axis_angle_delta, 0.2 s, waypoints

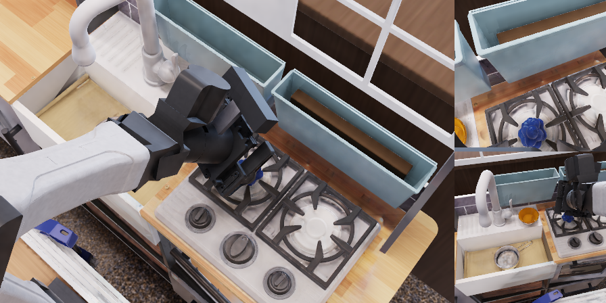R 361 -47 66, 65 -29 -70, -41 -91 1, 62. Camera 53 -268 839, 36 28 -89, 62 -79 0

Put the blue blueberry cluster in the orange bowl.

position: 1.2 -0.6 -2.3; rotation: -0.12 -0.94 -0.33 0.5; gripper: 6.3
